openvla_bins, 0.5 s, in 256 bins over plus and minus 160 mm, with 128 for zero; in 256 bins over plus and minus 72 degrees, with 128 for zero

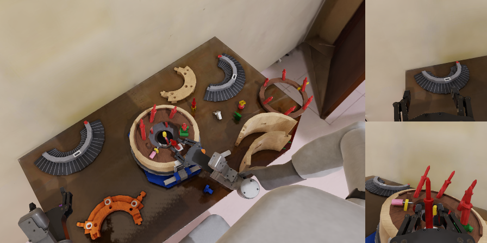R -19 76 832, -85 -51 13, 53 -83 19, 27. L -348 202 676, -50 -60 62, 86 -45 26, 72. Camera 901, 0 -48 -88

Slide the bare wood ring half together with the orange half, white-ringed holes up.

141 136 127 128 128 128 96 128 128 128 128 128 128 255
